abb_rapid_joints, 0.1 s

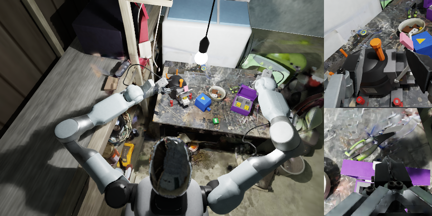R joints 76 45 -131 62 143 -35 12, 709 -563 191, 62 -20 -76, -31 -95 0, 0. L joints 127 44 -105 -98 -86 20 7, 635 -16 283, 59 -69 -41, -80 -52 -28, 50. Camera -97 19 1188, 52 2 -85, 3 -100 -1
T_ROB_R: MoveAbsJ [76.2,44.6,-131.2,62.2,143.3,-34.6,12.2], vmax, fine, tool0;
T_ROB_R: g_MoveTo 0.0;
T_ROB_L: MoveAbsJ [126.7,44.3,-104.6,-97.7,-85.9,20.4,6.8], vmax, fine, tool0;
T_ROB_L: g_MoveTo 50.1;

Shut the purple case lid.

T_ROB_R: MoveAbsJ [83.7,40.2,-133.8,74.5,142.7,-29.8,18.1], vmax, fine, tool0;
